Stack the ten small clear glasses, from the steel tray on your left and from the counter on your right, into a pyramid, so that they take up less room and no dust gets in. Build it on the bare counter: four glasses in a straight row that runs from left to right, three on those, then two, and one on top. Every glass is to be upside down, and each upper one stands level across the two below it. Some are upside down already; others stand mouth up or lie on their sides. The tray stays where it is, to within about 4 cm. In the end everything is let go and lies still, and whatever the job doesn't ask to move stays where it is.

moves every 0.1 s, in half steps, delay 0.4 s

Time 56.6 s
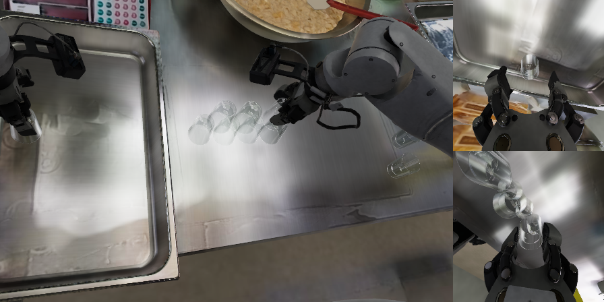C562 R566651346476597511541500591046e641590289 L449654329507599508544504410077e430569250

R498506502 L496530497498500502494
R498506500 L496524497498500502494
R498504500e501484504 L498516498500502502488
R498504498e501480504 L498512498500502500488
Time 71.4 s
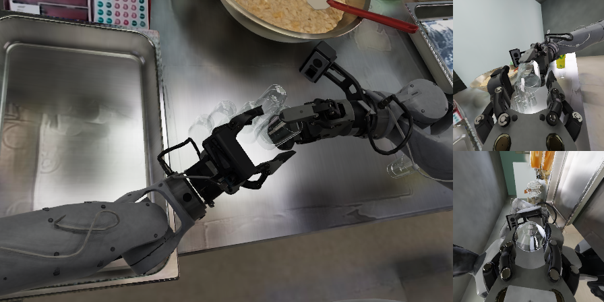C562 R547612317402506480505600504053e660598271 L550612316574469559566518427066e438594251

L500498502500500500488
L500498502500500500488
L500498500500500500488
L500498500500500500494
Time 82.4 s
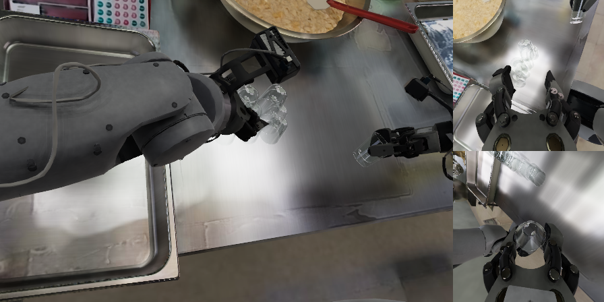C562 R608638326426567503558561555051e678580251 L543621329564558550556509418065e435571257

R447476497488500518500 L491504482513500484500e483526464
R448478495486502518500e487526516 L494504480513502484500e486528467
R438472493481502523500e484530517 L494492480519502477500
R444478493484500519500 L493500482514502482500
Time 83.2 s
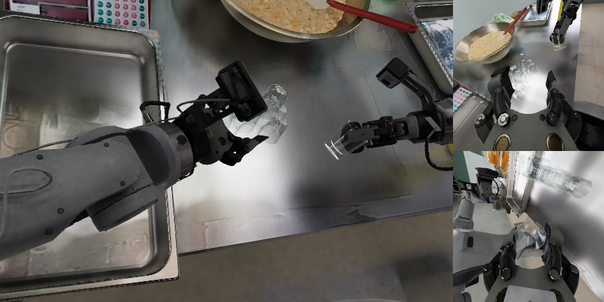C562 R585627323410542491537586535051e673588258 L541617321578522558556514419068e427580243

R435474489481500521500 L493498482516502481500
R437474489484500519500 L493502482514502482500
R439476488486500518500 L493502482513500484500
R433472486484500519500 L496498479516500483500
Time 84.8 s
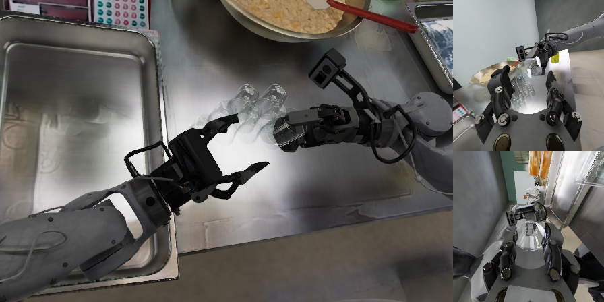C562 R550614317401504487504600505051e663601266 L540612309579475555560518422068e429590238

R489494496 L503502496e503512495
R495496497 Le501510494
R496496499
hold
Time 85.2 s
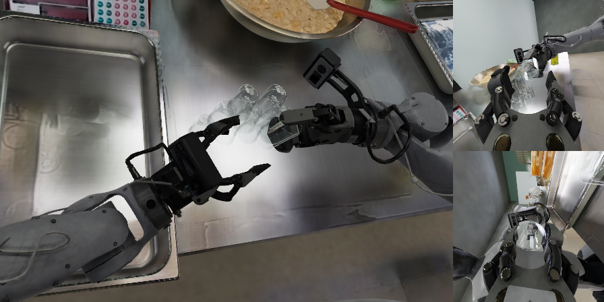C562 R547613317401503488502600503051e662602266 L540612309580472554560519422068e429591238

hold
hold
hold
hold
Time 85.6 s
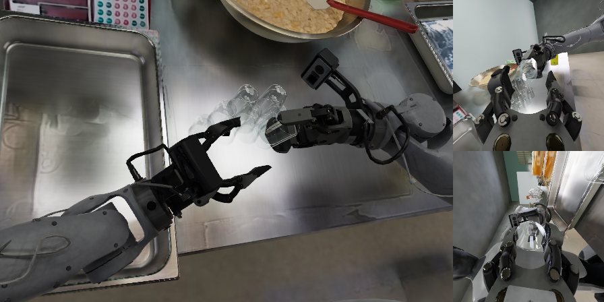C562 R546612316401502488502600502051e661602266 L540612308580472554559520422068e430593238

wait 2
L507500507
L514502513
L520500520
L525498526500498498500
L526496524
L524498521
L517498518
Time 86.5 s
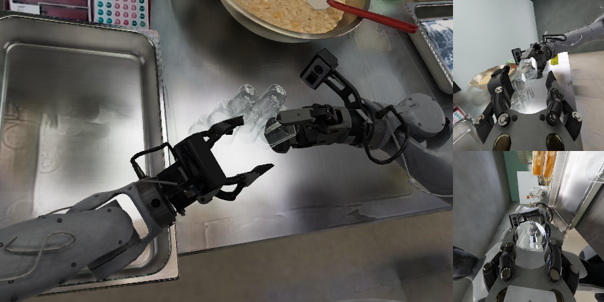C562 R546612316401502487501600502051e661602266 L543613310580472554559519422068e431594240

L514496513
L510496510500500500494
L507496507500500500494
L501498504500500500488
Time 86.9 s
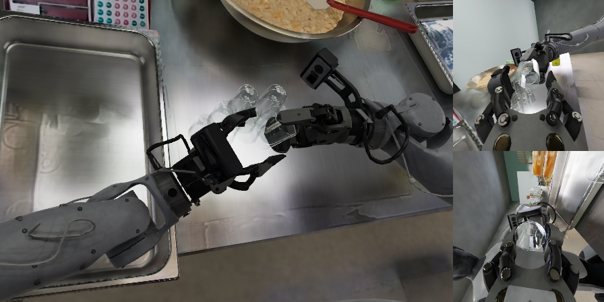C562 R546612316401502488501600502051e661602266 L548613314579472554560519422068e435596244

L500498502500500500488
L500498502500500500488
L500498500500500500488
L500498500500500500488
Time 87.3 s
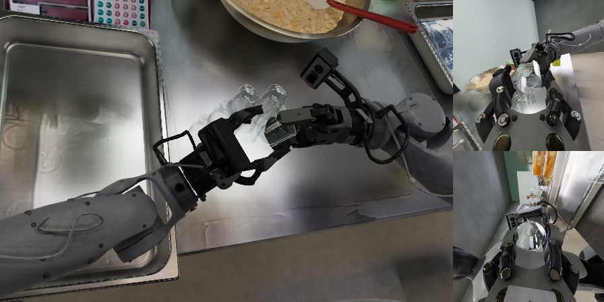C562 R546612316401502488501600503051e661602266 L549612316579472554560519422059e436597245

L500498500500500500488
L500498500500500500494
L500498500500500500494
R500502500500500500521 L500498500500500500494
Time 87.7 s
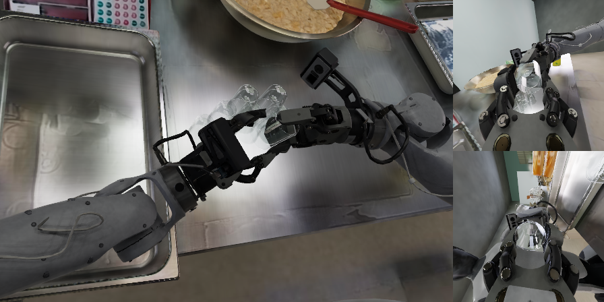C562 R546612316401502488501600502051e661602266 L549612316579472554560519422047e436597245

R500502500500500500521 L500498500500500498504
R502502500500500500515
hold
hold
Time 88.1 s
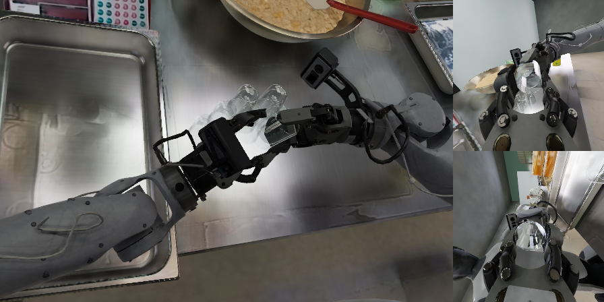C562 R546612316401502488501600502056e661602266 L549612316579472554560519422047e436597245

hold
hold
R518502504 L486502489
R535500507 L470502478
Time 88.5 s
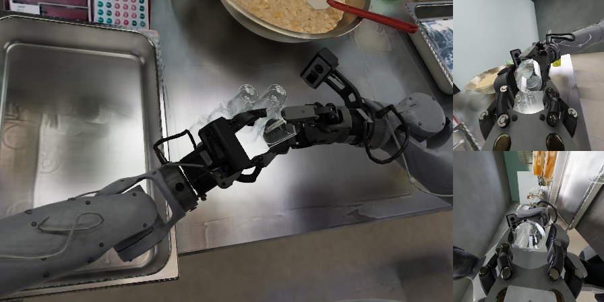C562 R546612317401502487501600503071e662602266 L549612316579471554560519422047e435596244

R556502517505502495500 L466504485494500507500
R565502519512502492500 L470504496489500514500
R563500519522504484505 L487500516481498521500
R558496518529504479505 L503500527476498526500e485472493
R550490514531502478515 L509492528478498526500e489474502
R548492514531502478513 L506488530478496526500
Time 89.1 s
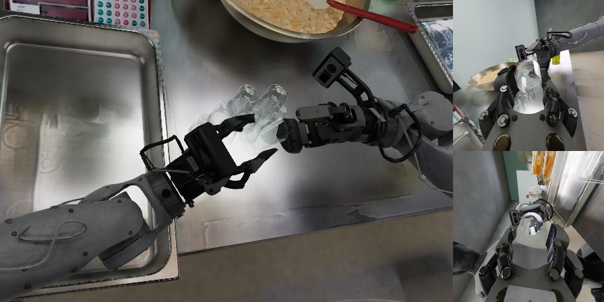C562 R556612318401504487503600506071e665599264 L543613313580477556560518422047e432593241

R545492511531502478519 L509490526478498528500
R545492511531504478513 L511488527478498528500
R543492511531504478518 L511490525478498528500
R543492511531502478512 L514488523478500526500
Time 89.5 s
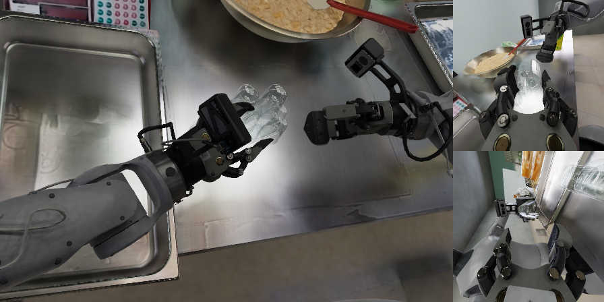C562 R566612321403522492519594527087e670592261 L544615319580505560559515420047e429587242

R541492510531502478507 L513488525478500526500
R541492510531502478500 L511490527478498528500
R541492508531502480500 L511490527478498528500e532482552
R541490510531502480500 L511490527478498528500e540482555
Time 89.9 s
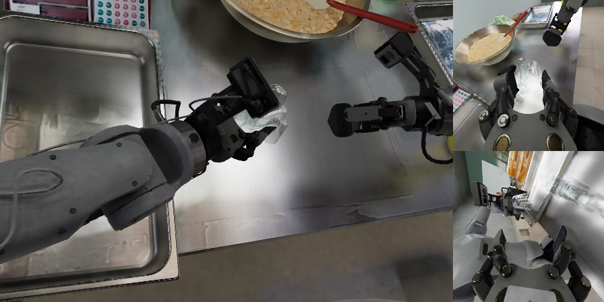C562 R575611324408540501536580548109e675585256 L546616325574536557557511419047e432581249

R541492510531502478500 L510490529478498526500
R541492510531504478500 L510490529478498528500
R541492508531504478500 L510492529478496528500
R541492508531502478500 L512492529478496528500
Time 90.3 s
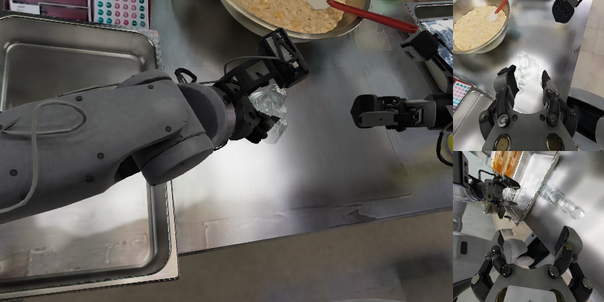C562 R582610326415551511546564562109e678581251 L547617328564558550557508418047e437577258

R543490509531502478500 L510496531476498528500
R545492509531502478500 L510498531476498528500
R547492510529502477500 L510500533478496528500
R545492509526502481500 L510502529478498526500
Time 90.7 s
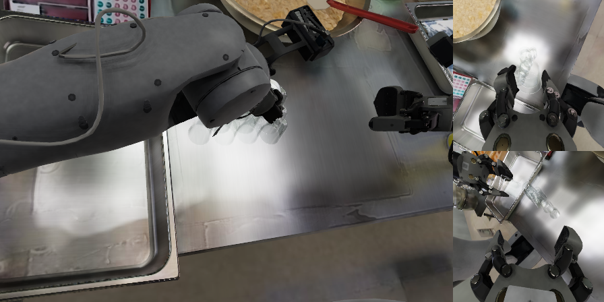C562 R591609328424560525556540573109e680576245 L549617333549578539558504418047e449571270

R529492506517502487500 L506500520486498518500
R526496503510502492500 L505504517492498511500
R524496505509500494500 L503508515494500509500
R524498505507502493500 L502510513494500509500
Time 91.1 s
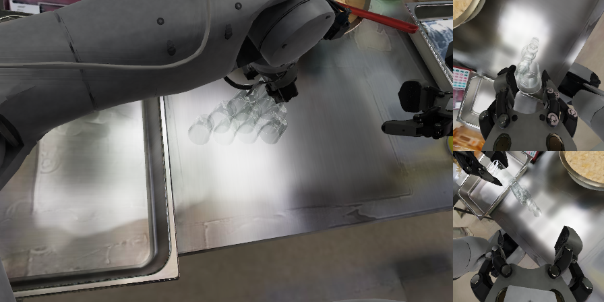C562 R599608330434564539561515578109e682571239 L550618338532592524558501418047e463565278

R520500504505502495500 L500506508494500507500e525474505
R516500503505500497500 L500506508497498505500e520470504
R516500503505500497500 L498504512499498506500
R516500503505502495500 L500506510497500505500
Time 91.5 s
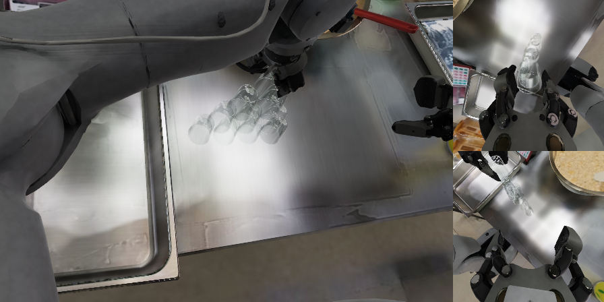C562 R604607331437564544562507578109e683568235 L551619341526595519558500419047e472562282

R516500503505502495500 L500504508497500505500
R510500500 L501502506
R504500499 Le508480500
Le504480499
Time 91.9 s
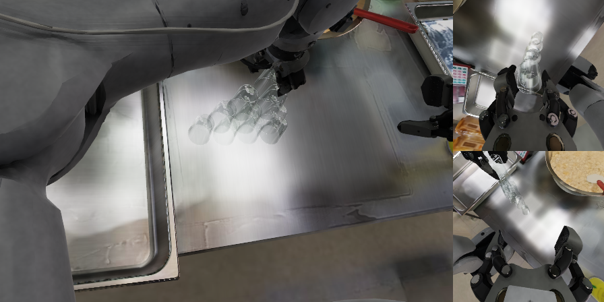C562 R607607332439564547562502578109e683567233 L552621343523596516559500419047e476559282

L493498503
hold
hold
hold
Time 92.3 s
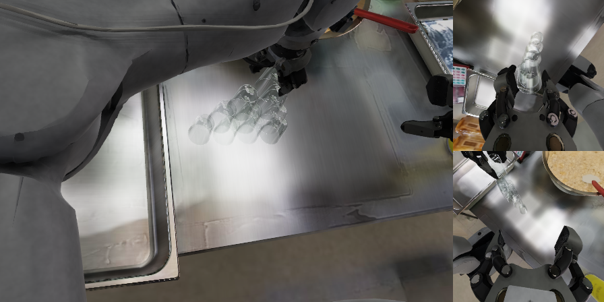C562 R608607332440564548563500578109e683567232 L552621343521596516559500420047e479558283

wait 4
L500504500
L500510498
L500512498
L498514500
L498512500e502488498
L498510500e504486499
L498504502
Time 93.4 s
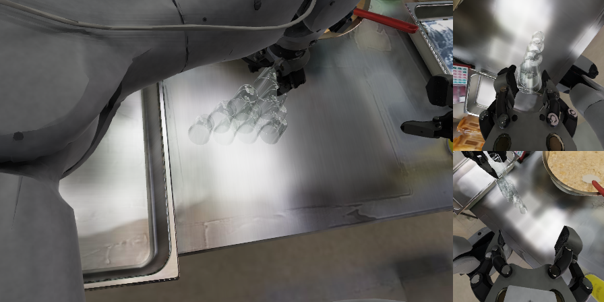C562 R608607332440564548563500578109e683566232 L552622343521596516559500419047e478557283

hold
L502502500500500500518
L500502500500500500518
L500502500500500500513
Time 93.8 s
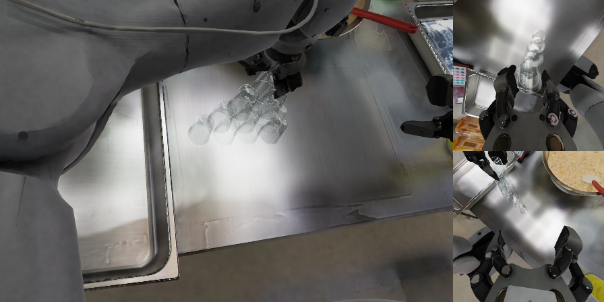C562 R608607332440564548563500578109e683566232 L552624343521596516559500419047e478556282

hold
hold
hold
hold
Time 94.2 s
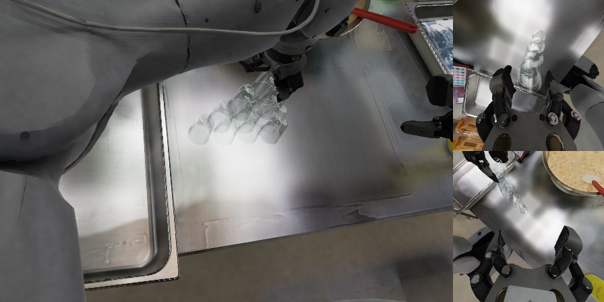C562 R608607332440564548563500578109e683566232 L552624343521596516559500419064e478555282

L496484497
L495468495
L486444489505500497500
L477432483508498491500
L466434477514496482514
L463440472519496475514e393480454
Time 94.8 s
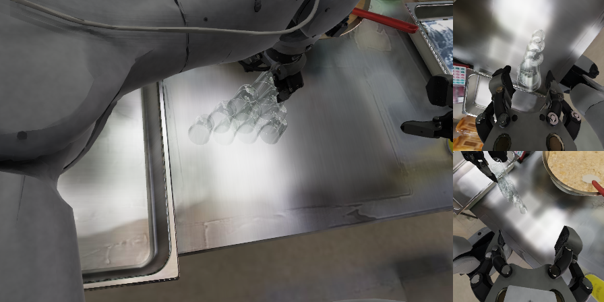C562 R608607332440564548563500578109e683566232 L551621342521597516559500419064e476554281

L457452469522496474528e389494445
L458456467522494474521
L456462466522494474525
L456464465520496473515
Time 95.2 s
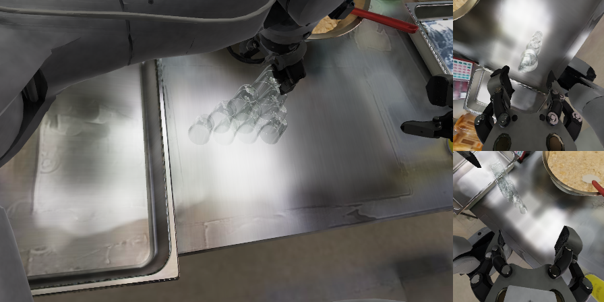C562 R608607332440564548563500578109e683566232 L545609338532592525561501421076e462551276

L461474470514496480508
L472482478508498489500
L481486484505498495500
L486488489505498495500
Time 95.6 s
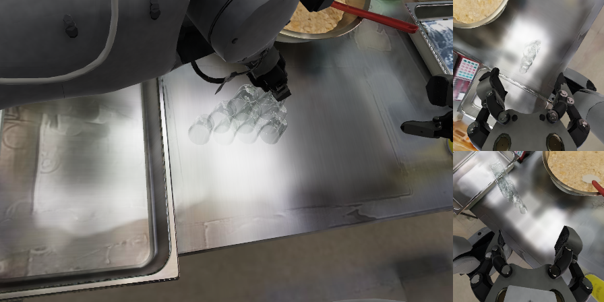C562 R608607332440564548563500578109e683566232 L537601332547579540564501423108e443552264

L487490491
L489492494503500496500
L491492494
L489492494503498496500
